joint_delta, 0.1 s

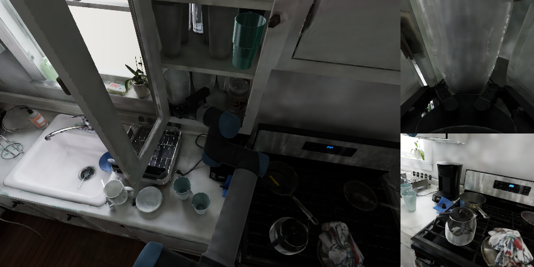R joints -191 -71 67 -141 -30 -32, 739 214 528, 56 78 -29, 81 -59 0, 78. Camera 148 5 1131, 59 12 -80, 20 -98 0

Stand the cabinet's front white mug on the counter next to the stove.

R494491498517505493460
